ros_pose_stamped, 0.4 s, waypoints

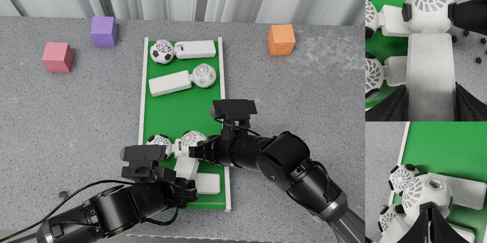R 261 -35 167, 36 47 -80, 24 -88 -41, 3. L 181 16 157, 42 -48 -77, -13 -87 48, 44. Camera -1 0 850, 42 2 -91, 3 -100 -1
right_pose: {position: {x: 0.2611, y: -0.0350, z: 0.1675}, orientation: {x: -0.947, y: -0.076, z: -0.208, w: 0.233}}
right_gripper: {position: 0.0029}
left_pose: {position: {x: 0.1811, y: 0.0164, z: 0.1567}, orientation: {x: 0.941, y: -0.008, z: 0.223, w: 0.255}}
left_gripper: {position: 0.0438}

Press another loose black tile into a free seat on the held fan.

right_pose: {position: {x: 0.2626, y: -0.0328, z: 0.1657}, orientation: {x: -0.947, y: -0.076, z: -0.207, w: 0.232}}
right_gripper: {position: 0.0014}
left_pose: {position: {x: 0.1816, y: 0.0151, z: 0.1586}, orientation: {x: 0.939, y: -0.008, z: 0.225, w: 0.260}}
left_gripper: {position: 0.0000}
